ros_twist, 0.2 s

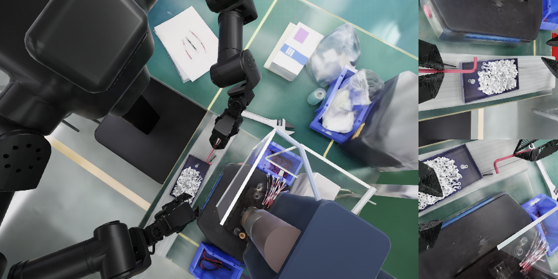R 342 -189 165, 22 49 -85, 91 -41 0, 36. L 296 30 138, 1 -57 -82, -100 -2 0, 5. Camera 343 -85 1038, -9 14 -99, 84 55 0

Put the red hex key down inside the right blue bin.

right_twist: {linear: {x: -0.118, y: 0.238, z: 0.033}, angular: {x: 0.14, y: -0.07, z: 0.95}}
right_gripper: {position: 0.028}
left_twist: {linear: {x: -0.020, y: -0.024, z: -0.001}, angular: {x: -0.02, y: 0.00, z: -0.01}}
left_gripper: {position: 0.000}
